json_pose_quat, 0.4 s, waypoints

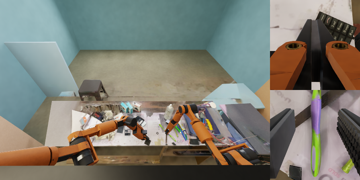R 489 -273 42, 4 4 -100, 65 -76 0, 39. L 440 -98 24, -2 -52 -85, -100 3 0, 0. Base. Camera 54 1 956, 71 0 -71, 0 -100 0
{"right": {"position": [0.489, -0.273, 0.042], "rotation": [0.011, -0.937, -0.348, -0.026], "gripper": 0.039}, "left": {"position": [0.440, -0.098, 0.024], "rotation": [0.194, 0.670, -0.692, 0.187], "gripper": 0.000}, "base": [0.000, 0.000, 0.000]}

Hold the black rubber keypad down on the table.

{"right": {"position": [0.489, -0.273, 0.041], "rotation": [0.012, -0.938, -0.347, -0.022], "gripper": 0.034}, "left": {"position": [0.441, -0.099, 0.024], "rotation": [0.195, 0.671, -0.690, 0.188]}}
